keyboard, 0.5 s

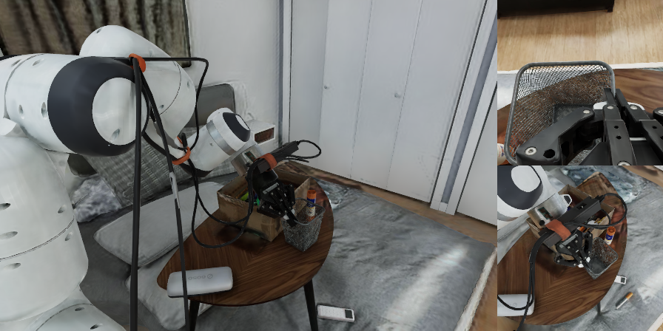R 91 483 609, 55 70 -46, -71 10 -70, 5. Camera 586, -2 46 89, 100 5 0

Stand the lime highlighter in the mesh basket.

> z31
